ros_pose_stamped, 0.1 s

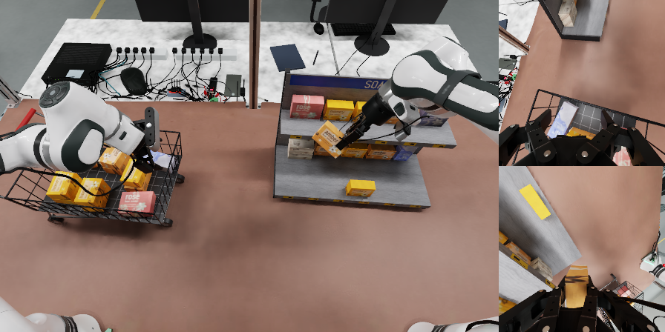R 521 -262 324, -15 49 -86, -81 44 39, 34. L 484 292 295, 23 -30 -93, -97 -15 -19, 89. Camera -6 10 1011, 54 1 -84, 2 -100 0
right_pose: {position: {x: 0.5208, y: -0.2619, z: 0.3241}, orientation: {x: -0.461, y: 0.847, z: 0.258, w: 0.052}}
right_gripper: {position: 0.0341}
left_pose: {position: {x: 0.4837, y: 0.2924, z: 0.2953}, orientation: {x: 0.734, y: -0.652, z: 0.188, w: 0.037}}
left_gripper: {position: 0.0892}

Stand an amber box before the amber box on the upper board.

right_pose: {position: {x: 0.5260, y: -0.3091, z: 0.3347}, orientation: {x: -0.502, y: 0.839, z: 0.206, w: 0.042}}
right_gripper: {position: 0.0000}
left_pose: {position: {x: 0.4891, y: 0.3353, z: 0.2904}, orientation: {x: 0.804, y: -0.563, z: 0.189, w: 0.022}}
